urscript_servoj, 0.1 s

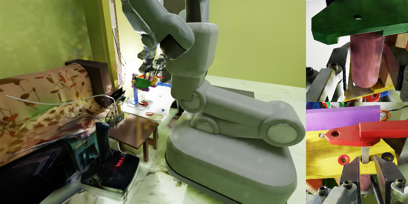R joints -81 -46 20 131 -108 -11 29, 285 -140 242, 5 63 -78, -100 5 -2, 17. L joints -76 -77 100 -134 69 -29 14, 298 -42 230, 27 -27 -93, 96 -5 29, 34. Camera -223 800 567, 44 -77 -46, -87 -49 -1
servoj([-1.4068, -0.8093, 0.3563, 2.2881, -1.8763, -0.1891, 0.5119]) # right
rq_move(213) # right
servoj([-1.3319, -1.3491, 1.7539, -2.3326, 1.2095, -0.5121, 0.2360]) # left
rq_move(171) # left

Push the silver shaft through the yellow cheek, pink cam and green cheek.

servoj([-1.3691, -0.7754, 0.3111, 2.2424, -1.8603, -0.2521, 0.6002]) # right
rq_move(255) # right
rq_move(255) # left
